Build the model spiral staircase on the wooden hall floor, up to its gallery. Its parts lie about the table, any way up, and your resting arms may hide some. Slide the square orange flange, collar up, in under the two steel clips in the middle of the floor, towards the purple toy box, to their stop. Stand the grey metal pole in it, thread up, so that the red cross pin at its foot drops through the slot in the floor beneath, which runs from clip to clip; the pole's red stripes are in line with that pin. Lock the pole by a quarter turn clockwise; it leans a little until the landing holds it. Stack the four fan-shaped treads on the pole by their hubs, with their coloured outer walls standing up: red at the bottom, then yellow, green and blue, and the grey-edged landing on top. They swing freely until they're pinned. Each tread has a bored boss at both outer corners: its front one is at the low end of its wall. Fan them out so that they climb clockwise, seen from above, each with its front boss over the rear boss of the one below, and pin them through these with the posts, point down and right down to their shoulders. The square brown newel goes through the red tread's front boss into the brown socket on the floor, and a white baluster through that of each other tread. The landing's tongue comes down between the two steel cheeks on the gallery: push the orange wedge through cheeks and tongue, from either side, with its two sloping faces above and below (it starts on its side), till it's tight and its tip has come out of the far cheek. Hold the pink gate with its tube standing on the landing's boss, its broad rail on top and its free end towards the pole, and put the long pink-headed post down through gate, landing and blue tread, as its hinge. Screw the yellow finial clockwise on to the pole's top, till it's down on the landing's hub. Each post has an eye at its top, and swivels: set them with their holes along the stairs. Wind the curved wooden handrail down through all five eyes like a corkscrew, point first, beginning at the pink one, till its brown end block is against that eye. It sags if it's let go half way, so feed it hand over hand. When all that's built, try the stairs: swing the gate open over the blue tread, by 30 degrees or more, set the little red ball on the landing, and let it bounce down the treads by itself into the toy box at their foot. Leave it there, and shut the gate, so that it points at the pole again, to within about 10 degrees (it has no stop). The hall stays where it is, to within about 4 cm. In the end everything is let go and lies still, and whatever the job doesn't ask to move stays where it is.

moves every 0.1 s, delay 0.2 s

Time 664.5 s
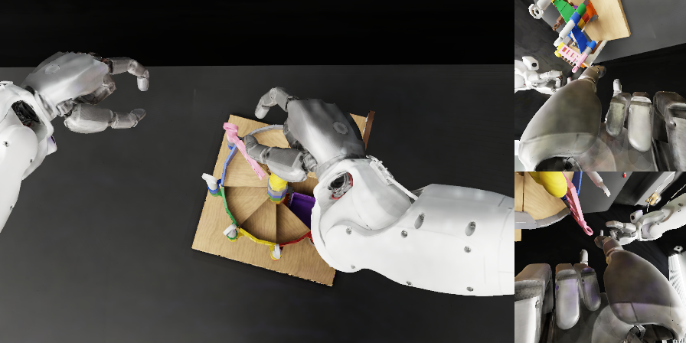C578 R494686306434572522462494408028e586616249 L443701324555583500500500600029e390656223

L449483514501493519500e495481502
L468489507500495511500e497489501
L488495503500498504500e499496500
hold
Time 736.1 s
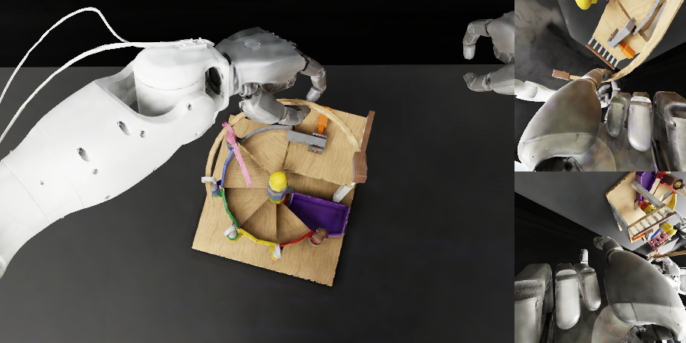C578 R571694331474597502491500400023e610629232 L511688314555580477539500592006e415636252

L497501501500497500498
L497501501500497500498
L497501501500496500498
L498501501500496500498
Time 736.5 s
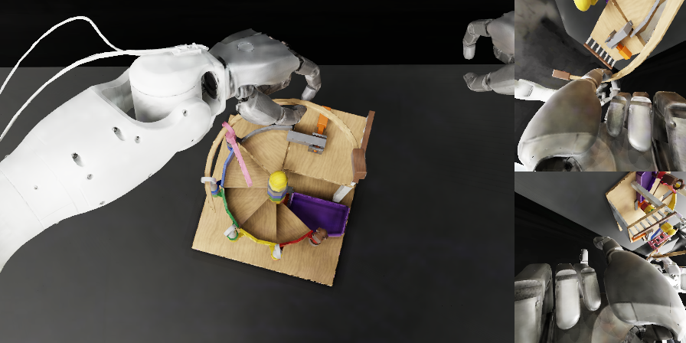C578 R571694331474597502491500400023e610629232 L510689315556580480534500594006e414636251

L497501501500496500498
L497501501500496500498
L497501501499496500498
L497501501499496500498
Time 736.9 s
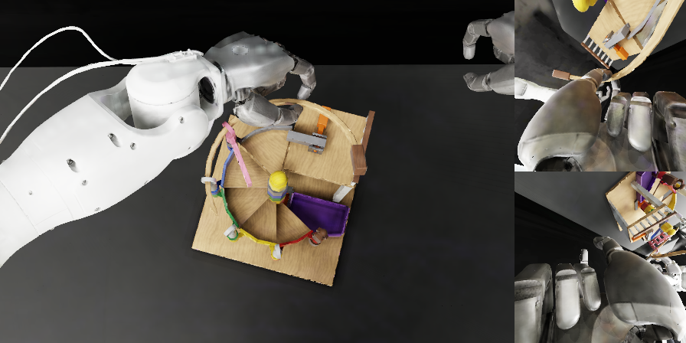C578 R571694331474597502491500400023e610629232 L509689316557580484528500596006e412636250

L497501501500497500498
L498501500500498500498
hold
hold
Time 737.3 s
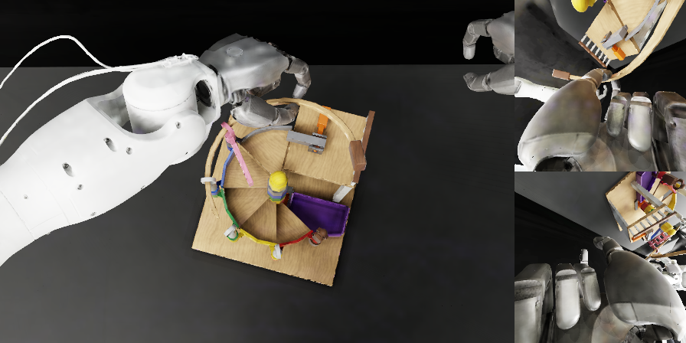C578 R571694331474597502491500400023e610629232 L507690316558580486524500597006e411636250

hold
hold
L499500500500497499498
L497500500501495499498
L496501501501495499498
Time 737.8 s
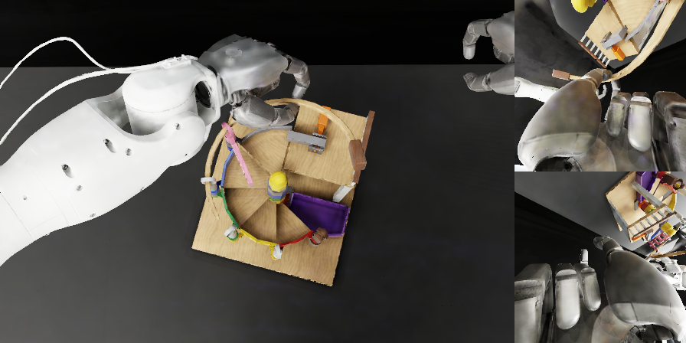C578 R571694331474597502491500400023e610629232 L507690316559580487522500598006e410637249

L496501501500495499498
L498500500
L498500500500498500498
L497501500500497500498
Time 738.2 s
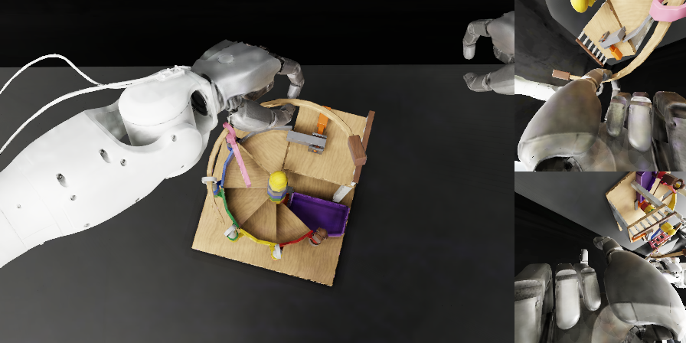C578 R571694331474597502491500400023e610629232 L506690316560579491515499599006e408637248

L497501501500496500498
L497501501500496500498
L497501500500496500498
L497501500500496500498
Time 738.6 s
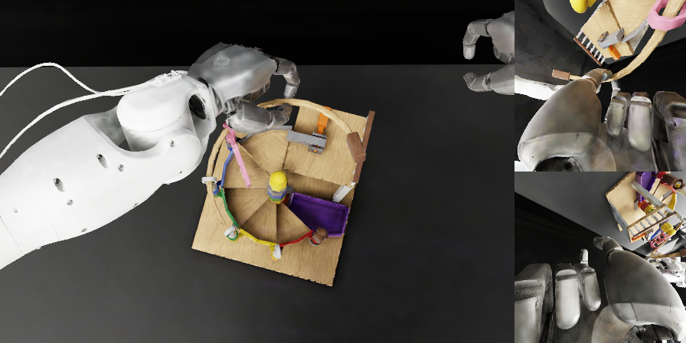C578 R571694331474597502491500400023e610629232 L505690316561579495510499599006e407637247

L497501500500496500498
L497501500500496500498
L497501501500497500498
L497501501500497500498
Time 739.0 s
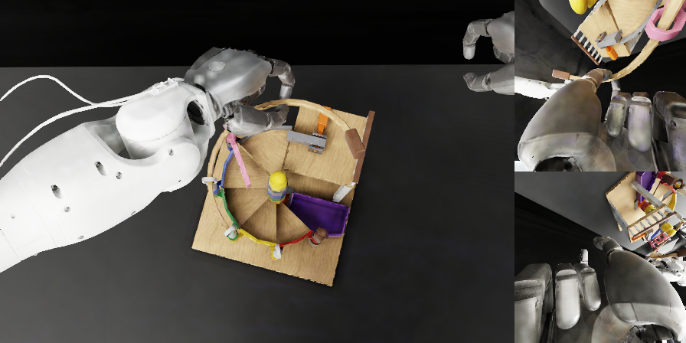C578 R571694331474597502491500400023e610629232 L503691316561579499503499600006e406638246

L497501500500496500498
L496501499500496500498
L496501500500497500498
L497502500500497500498
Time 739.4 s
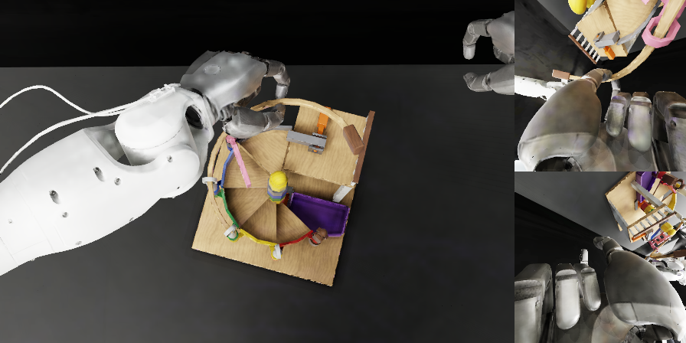C578 R571694331474597502491500400024e610629232 L502691316561579502498499600006e405638246

L497502500500496500498
L496501500500496500498
L497501500500496500498
L497501500500496500498
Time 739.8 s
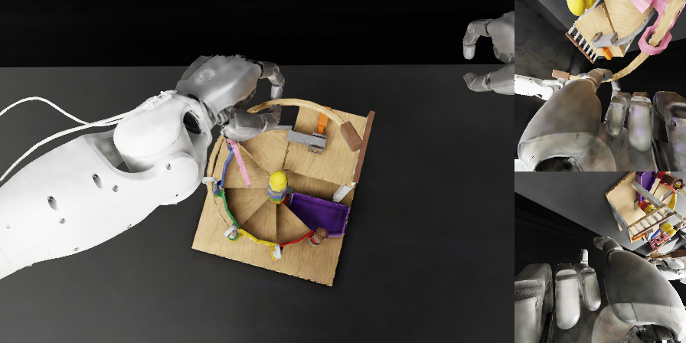C578 R571694331474597502491500400024e610629232 L500692316561579505493499600006e404638245

L497501499500497500498
L497502499500497501498
L497502499500497501498e500493501
L497501500500496500498e500492501
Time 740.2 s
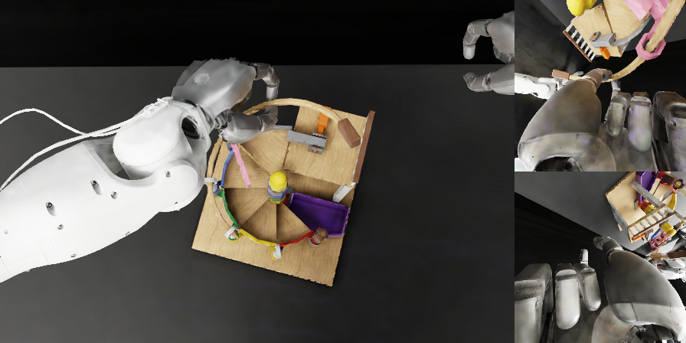C578 R571694331474597502491500400024e610629232 L499692316560580508487499599006e404638245

L497499500501496500498
L497501499501497500498
L496501500500497500498
L497501500500496500498
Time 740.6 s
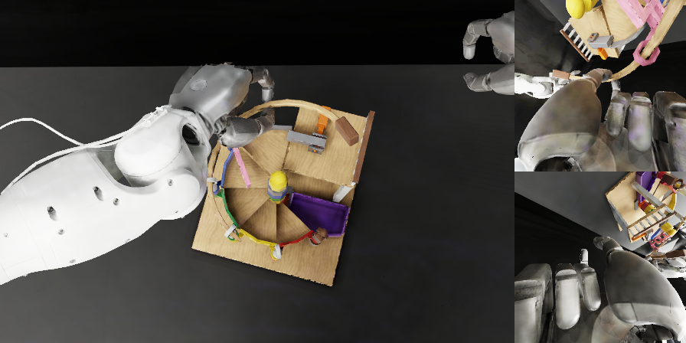C578 R571694331474597502491500400024e610629232 L498693316559579512482498598006e403636245

L497501500500496500498e501492502
L497502499500497500498e502490502
L498499500501497500498
L497500499500496500498
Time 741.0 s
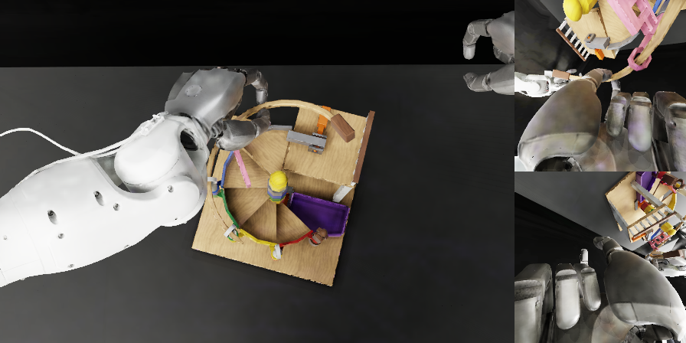C578 R571694331474597502491500400024e610629232 L496693315559579515476499597006e403635244

L497501499500496500498
L497501500500497500498e502490502
L497501499500497500498e503488503
L498498499501497500498
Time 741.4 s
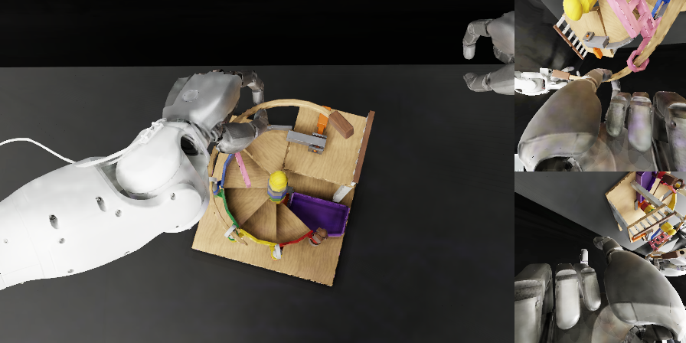C578 R571694331474597502491500400024e610629232 L494694315558580518470499596006e403634245

L497501499500496500498
L497501499500496501498
L497501499500497501498e505486504
L498501499500497500498e507483505
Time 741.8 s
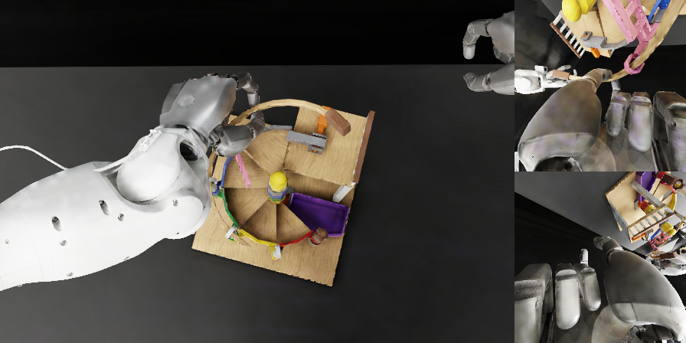C578 R571694331474597502491500400024e610629232 L493694314556580522465499594006e404630245

L499499499501497500498
L498500499500496500498
L497501499500496500498
L497501499500497500498e508483504
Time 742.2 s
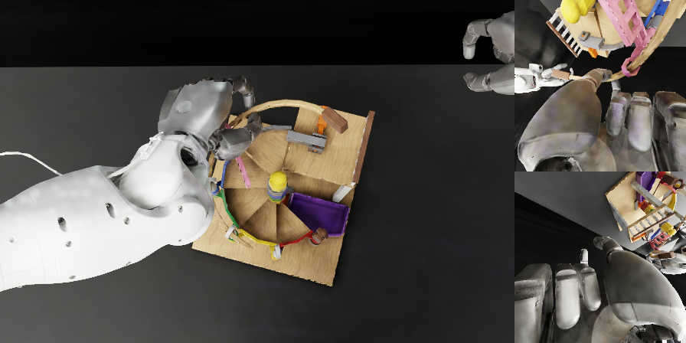C578 R571694331474597502491500400024e610629232 L492695314555580525460499592006e406626247

L498500499500497500498e509483504
L499499499501497500498
L498500499
Le506491502
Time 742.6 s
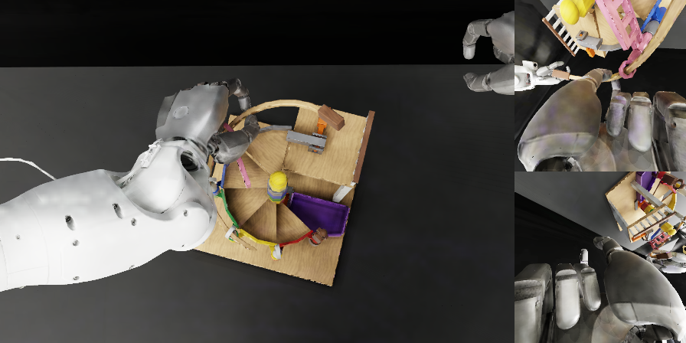C578 R571694331474597502491500400024e610629232 L491695313554580528455499589006e408621248

Le506491502
L502498501
L501500500
hold
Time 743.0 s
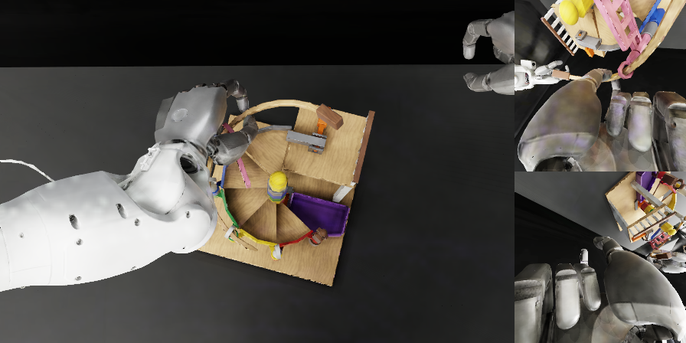C578 R571694331474597502491500400024e610629232 L490695313553580529455498589006e410619248

hold
R495498499500500502500e500499500
R481491496500501506500e502498498
R466482491500502510500e504496495
R454474484499504514500e506494492
R447469477497505517500e508492490
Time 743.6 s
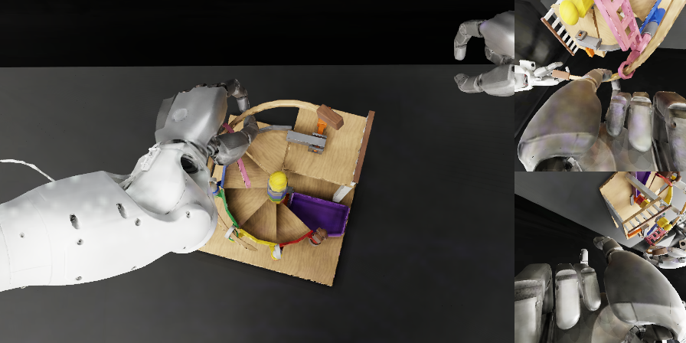C578 R562690329466594502489499401024e611628231 L490695313553580528455498589006e410619248

R445468468494504517500e508492489
R446469459491504516500e508492488
R451472454489504515500e508493488
R458476452488503512500e507494488
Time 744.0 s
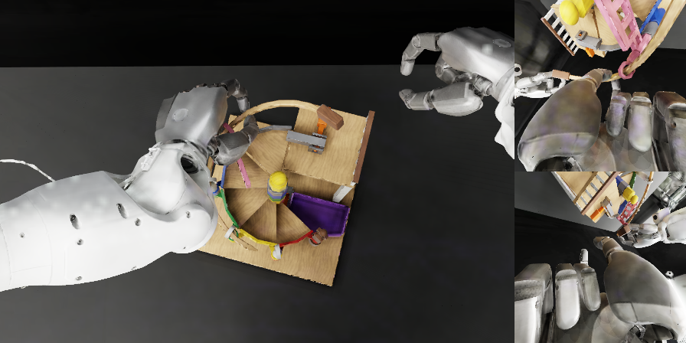C578 R538677314443582497484486402024e614625226 L491695313553580528455498589006e410619248

R467482454488502509500e506495490
R477488463491501506500e505496492
R488493478495500503500e503498496
R496497493e501499499
